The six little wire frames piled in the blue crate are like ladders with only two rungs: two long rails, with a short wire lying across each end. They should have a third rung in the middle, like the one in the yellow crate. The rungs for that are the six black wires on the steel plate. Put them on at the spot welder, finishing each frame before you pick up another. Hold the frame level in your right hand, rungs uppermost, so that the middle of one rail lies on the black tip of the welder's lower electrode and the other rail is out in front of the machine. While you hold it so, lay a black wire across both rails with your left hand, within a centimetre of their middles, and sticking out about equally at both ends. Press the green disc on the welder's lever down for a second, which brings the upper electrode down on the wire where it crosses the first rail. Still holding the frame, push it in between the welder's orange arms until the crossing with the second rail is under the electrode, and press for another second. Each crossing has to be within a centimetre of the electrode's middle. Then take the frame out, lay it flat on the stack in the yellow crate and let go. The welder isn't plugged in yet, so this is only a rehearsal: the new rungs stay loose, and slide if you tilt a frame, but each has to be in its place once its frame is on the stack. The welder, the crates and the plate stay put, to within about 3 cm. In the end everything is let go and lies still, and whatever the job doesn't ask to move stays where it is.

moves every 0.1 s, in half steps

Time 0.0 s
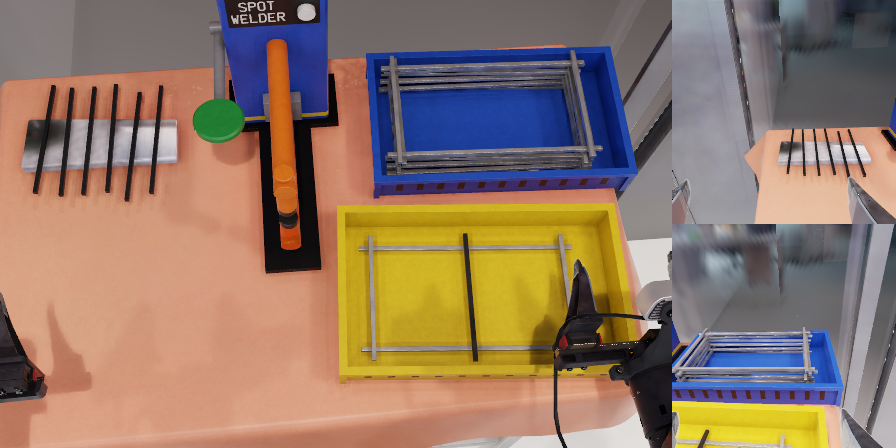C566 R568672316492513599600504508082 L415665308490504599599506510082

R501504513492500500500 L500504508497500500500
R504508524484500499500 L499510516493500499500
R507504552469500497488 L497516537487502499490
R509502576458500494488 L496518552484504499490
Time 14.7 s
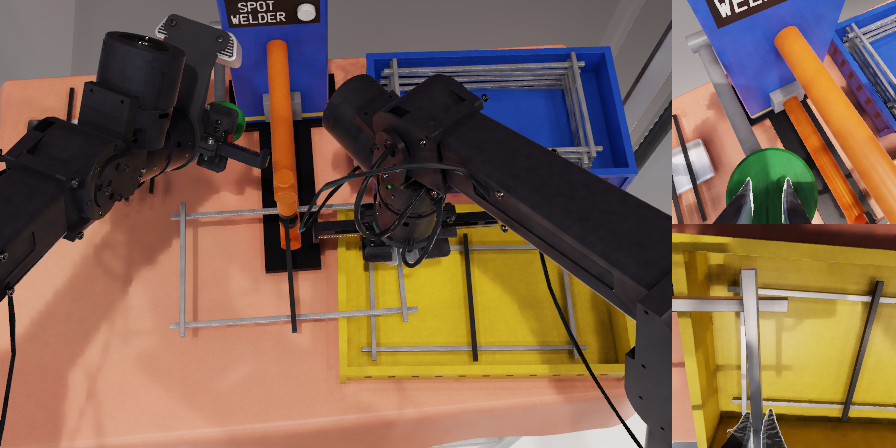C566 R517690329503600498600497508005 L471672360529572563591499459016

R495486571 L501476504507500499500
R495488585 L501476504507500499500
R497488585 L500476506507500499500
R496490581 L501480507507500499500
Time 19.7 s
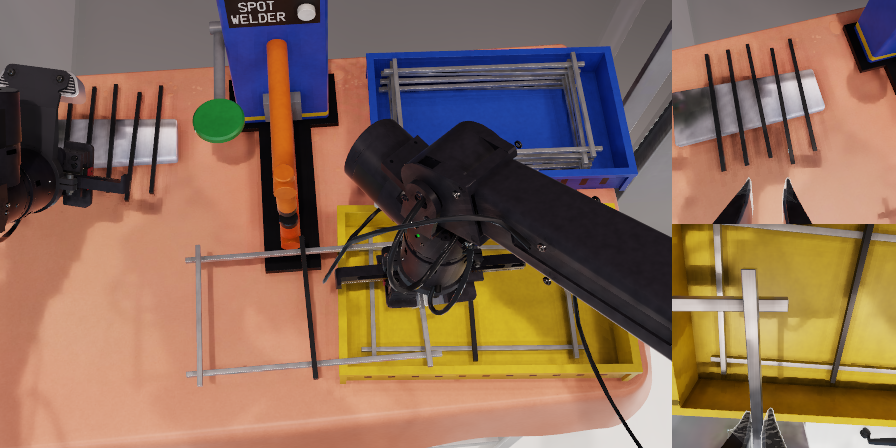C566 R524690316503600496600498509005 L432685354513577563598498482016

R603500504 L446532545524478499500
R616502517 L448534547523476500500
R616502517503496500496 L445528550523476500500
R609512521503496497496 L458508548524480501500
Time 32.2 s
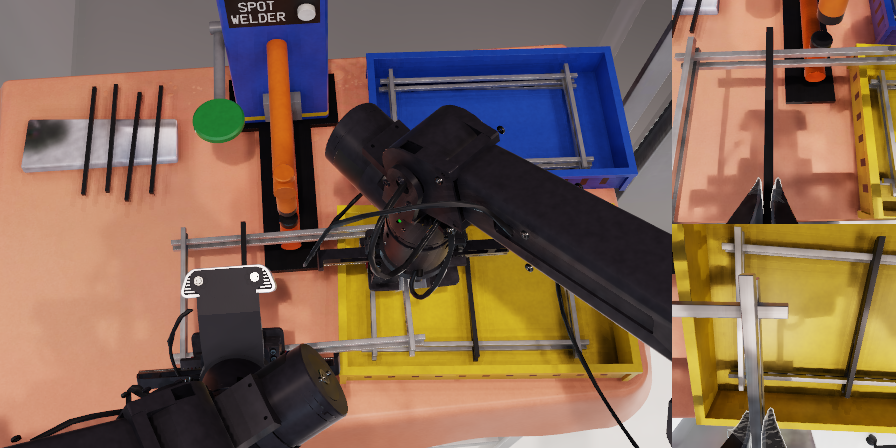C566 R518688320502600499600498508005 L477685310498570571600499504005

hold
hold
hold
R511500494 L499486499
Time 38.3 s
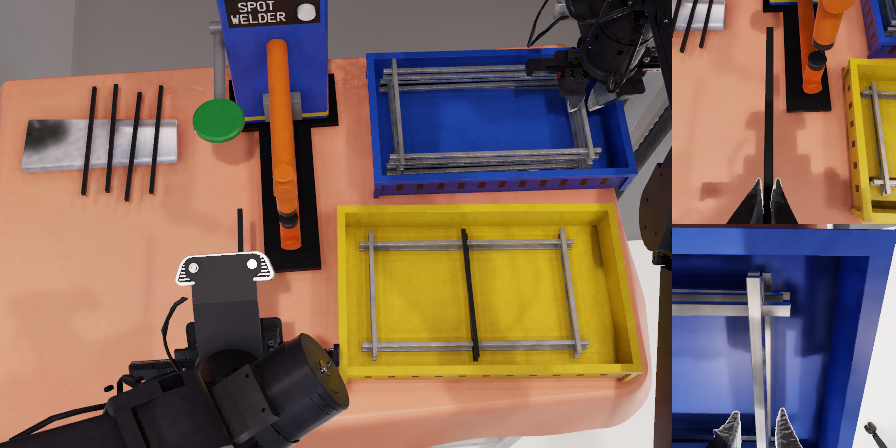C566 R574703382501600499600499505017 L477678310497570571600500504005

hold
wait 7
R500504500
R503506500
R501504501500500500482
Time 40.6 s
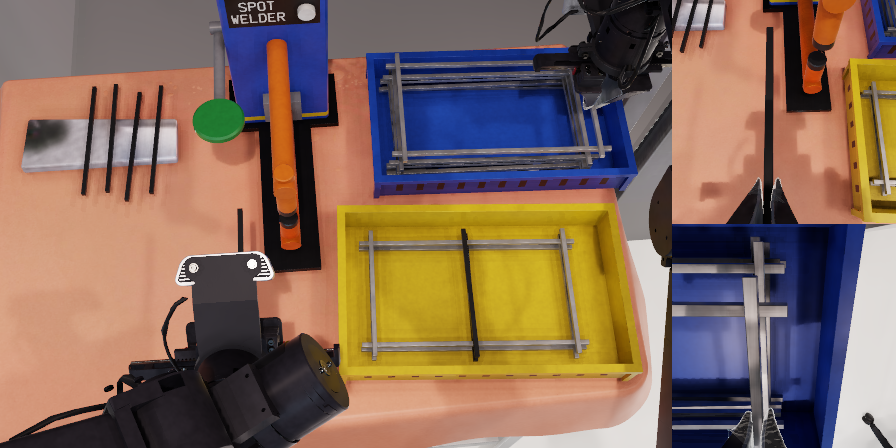C566 R574696378502600498600498504005 L477678310497570571600500504005

R487474397503498500496
R481484386506496500496
R480490376506496500496
R481490377506498500496
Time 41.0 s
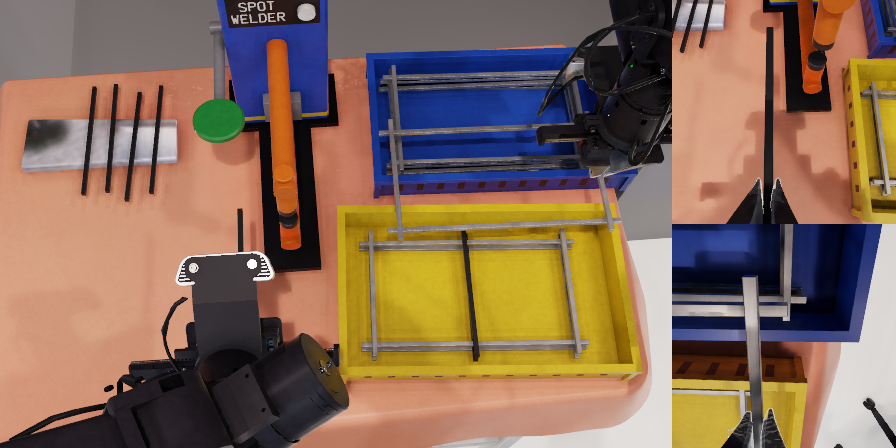C566 R571691350503600498600497506005 L477678310497570571600500504005

R480490376
R478492374504498501496
R454492384
R432494396
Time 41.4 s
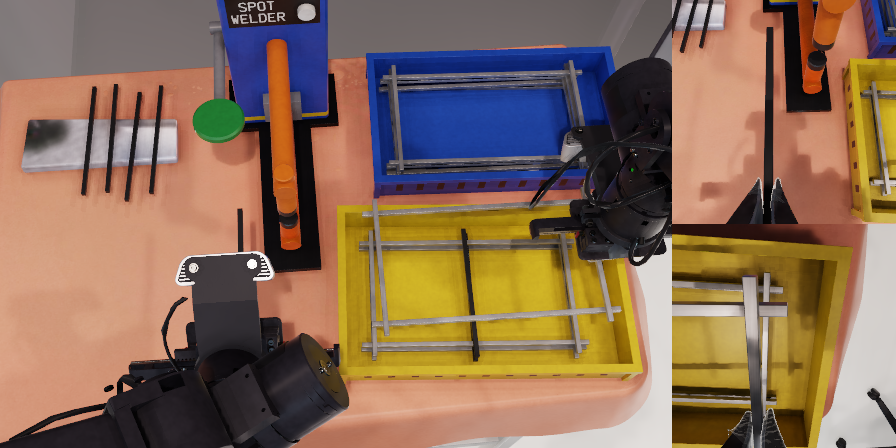C566 R567688328503600500600497507005 L477678310497570571600500504005

R397498431500500503496
R377500459
R363502488
R361502503499506501496
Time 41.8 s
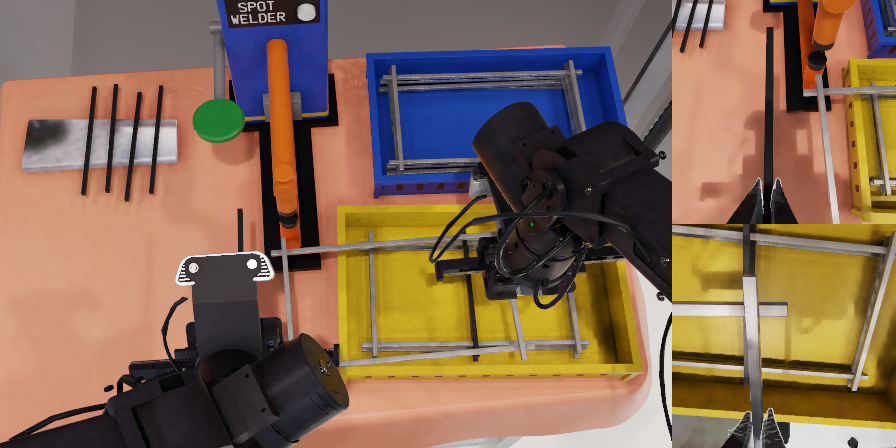C566 R541687319501600501599499511005 L477678310497570571600500504005

R370502509499506501496 L499512501
R377504507499506499496 L499526501
R414504504499506499496 L499534501501498499497
R445506502 L499536501
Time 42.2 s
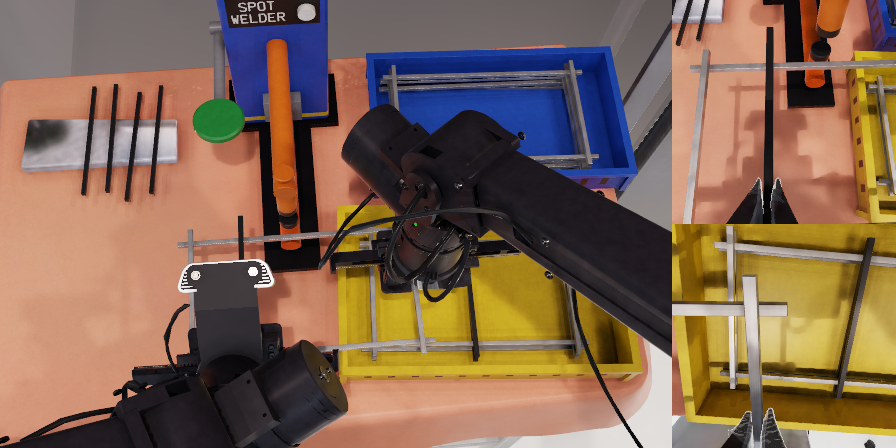C566 R520687320501600501600499510005 L477681310497570571600500504005

R479504501 L500520503
R492504500 L500506503
hold
R499504501
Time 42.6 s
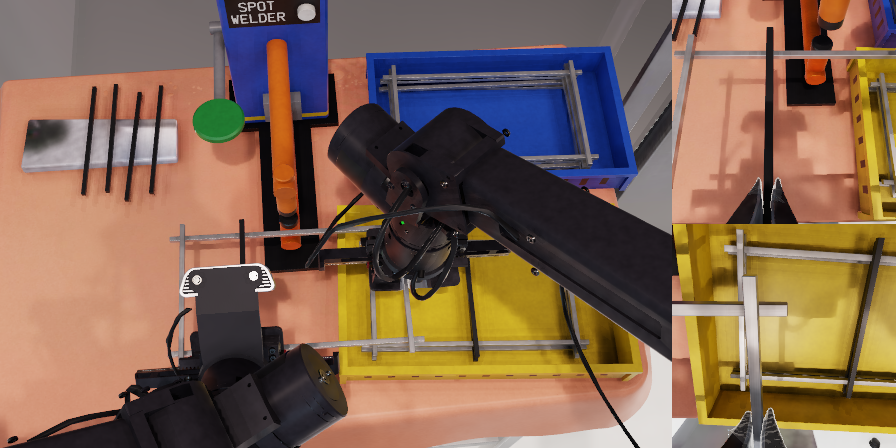C566 R518687320501600501600499508005 L477684310497570571600499504005

R500504500
R500504500
hold
hold
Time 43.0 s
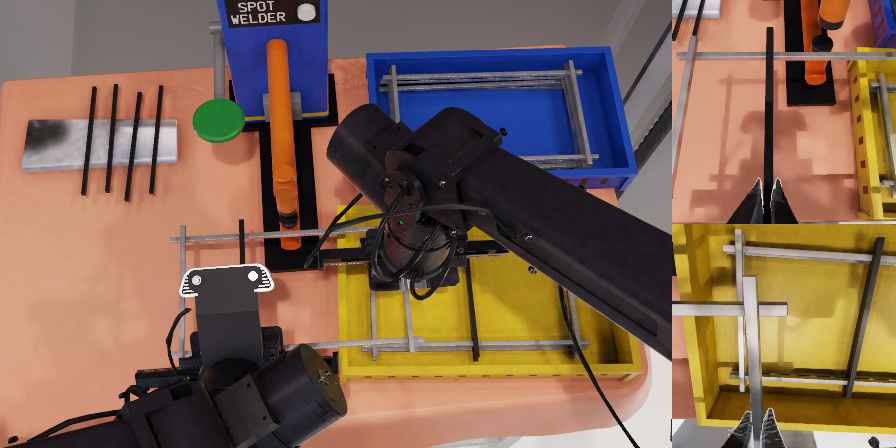C566 R518688320502600500600498508005 L477684310498570571600499505005

hold
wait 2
R497500514 L511506508
R496500527499498499496 L520512517
R497502534 L540518531
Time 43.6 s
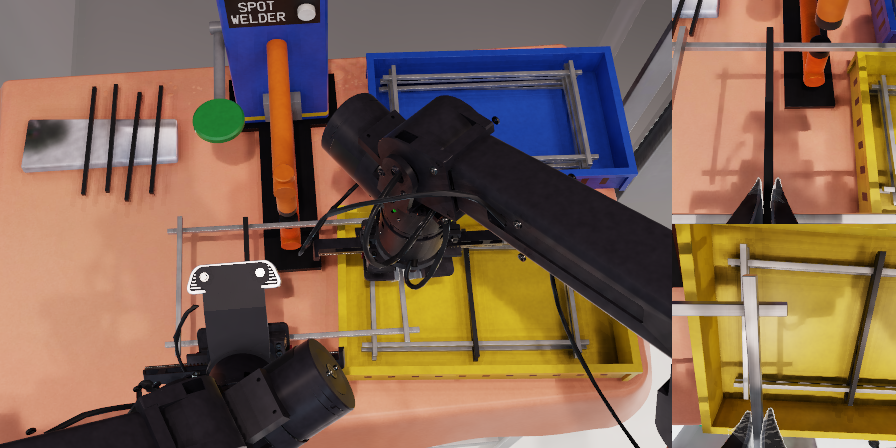C566 R517688324502600500600498507005 L479686312496570572600499506005

R499502533 L554520539
R499502518 L554516537
R499504507 L547510527
R500512500 L530510513
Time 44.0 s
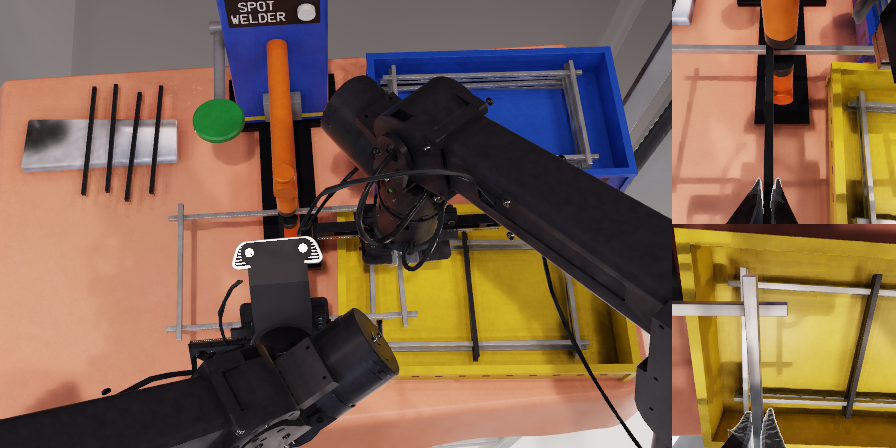C566 R517688327503600500600497508005 L487689319496569572600499506005

R501520501 L514514503
R501514501 L507512499
R499506501 L506510497
L503508497
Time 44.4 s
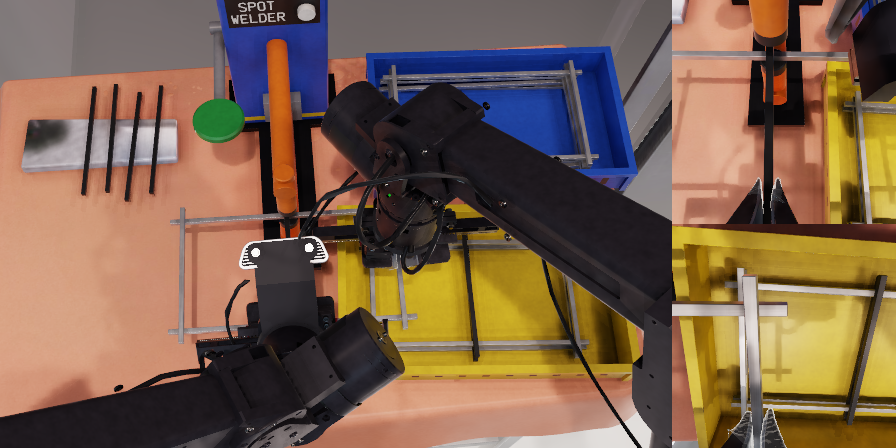C566 R517690327503600499600497508005 L488690319496569572600499506005

L503506497
L503504497497500500514
L504504496497500500512
L503502497497502500508
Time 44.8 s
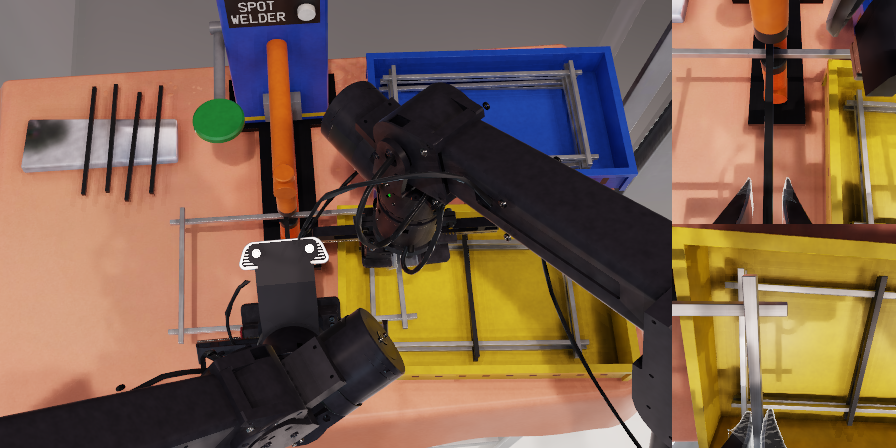C566 R517690327503600500600497508005 L488690319496569572600499506016

L503502497
L503502497
hold
hold
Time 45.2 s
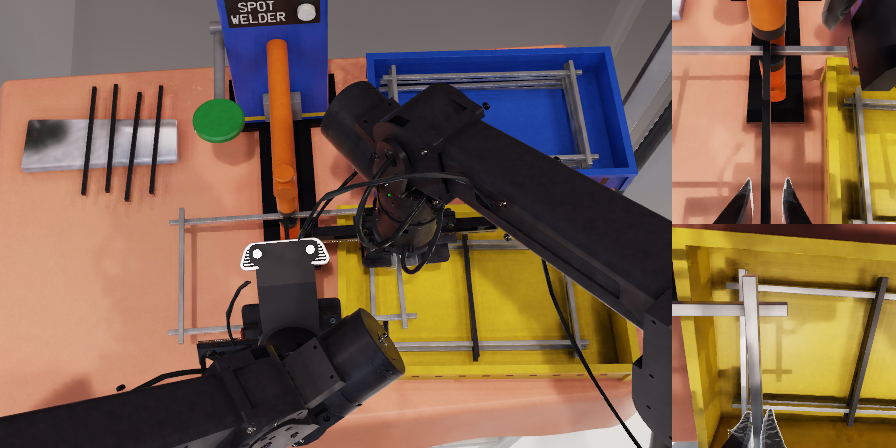C566 R517690327503600500600497508005 L488691319497570572600499506016

L500484500
L500468500
L473446496500508500500
L448434490499516501500
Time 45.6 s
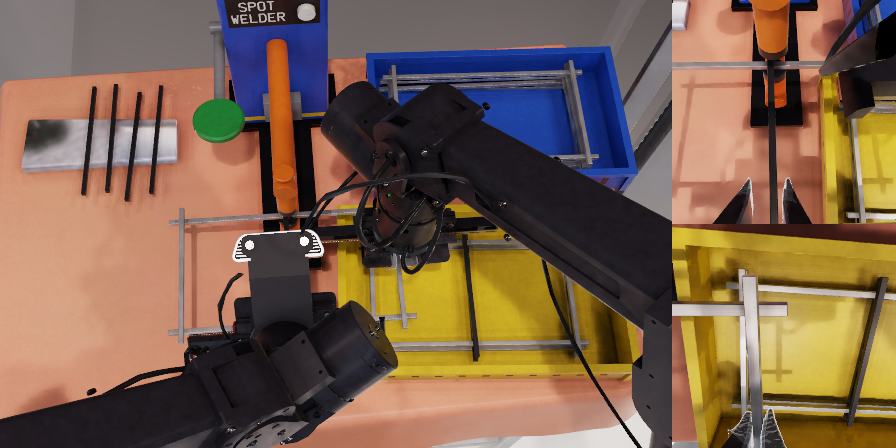C566 R517690327503600500600497508005 L487685318498570572600498504016

L435422511500528503500
L438420531500538506500
L455442571501540504500
L473464598501538504500
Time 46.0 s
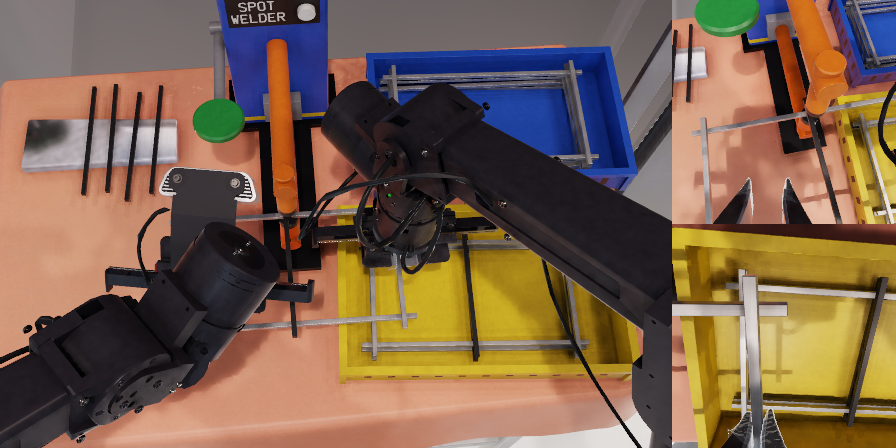C566 R517690327503600500600497508005 L475671325511570571599498487016

L486476622503536503500
L490476632504536501500
L492478627504534501500
L493480615503532500500
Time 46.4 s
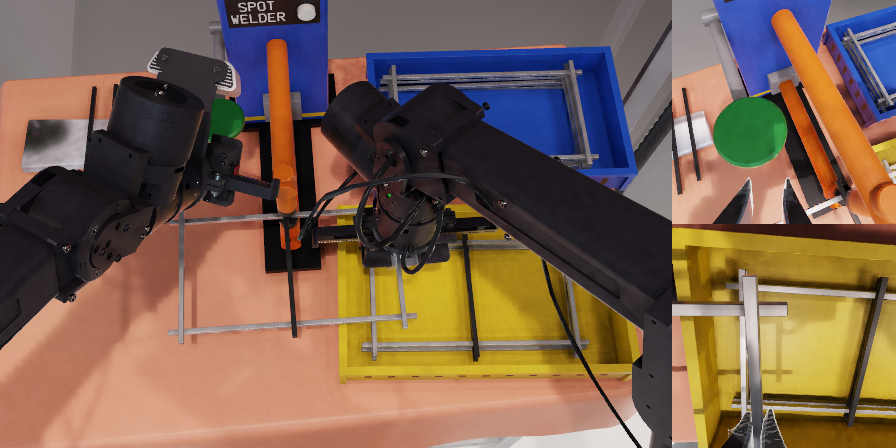C566 R517690327503600500600497508005 L471667352524571567595499467016

L499500578503524500500
L502522544503516500500
L507532518501510499500
L506528511503504497500
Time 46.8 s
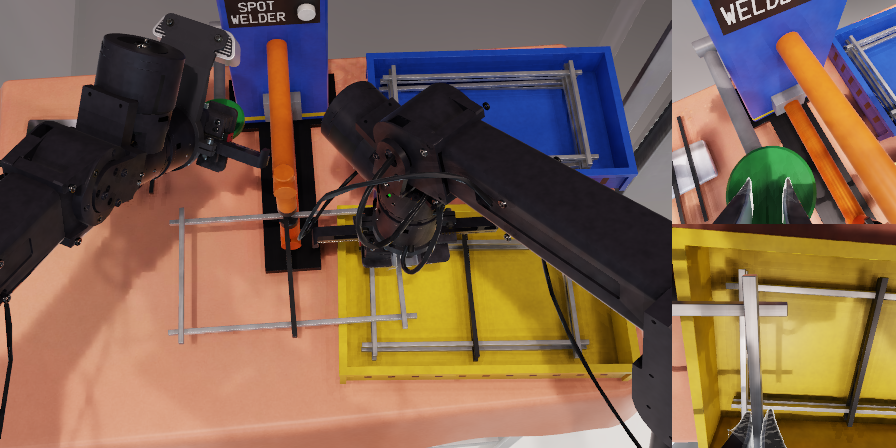C566 R517690327503600500600497508005 L471671360529570565592499460016

L506530506
L504538501
L500534497
L499526496
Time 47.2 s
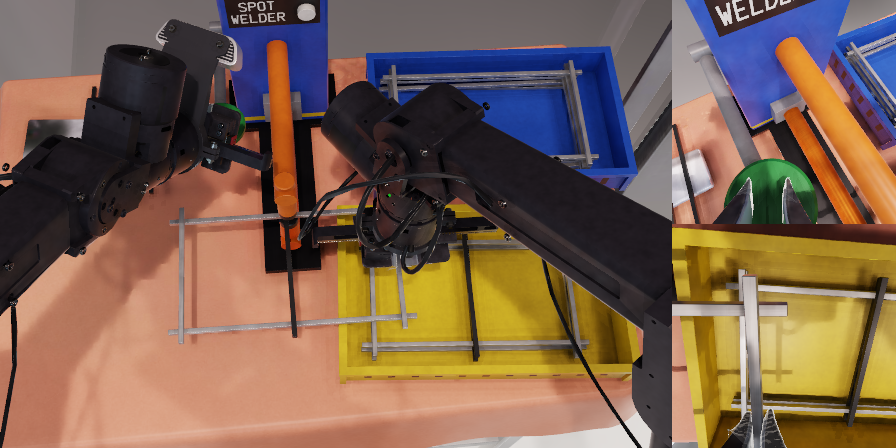C566 R517690327503600500600497508005 L471673361530568567592499460016

L499522496
L500520494
L499518493
L499518493
L499518493
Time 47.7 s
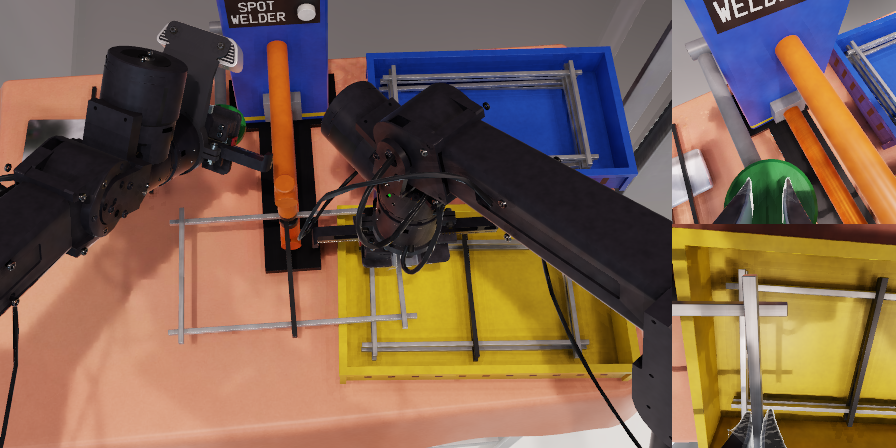C566 R517690327503600500600497508005 L471674361530568567592499460016

L499514493
L499514493
L499512493
L499512493
L499514493
L499490493
L499468493
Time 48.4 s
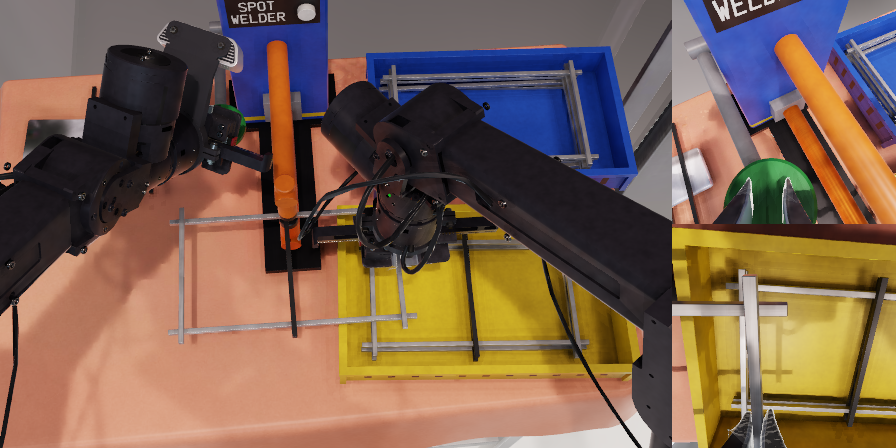C566 R517690327503600500600498508005 L471674361530569566591499460016

L497468494
L500466500
R500496511 L501470504
R499490521 L501474504507500499500
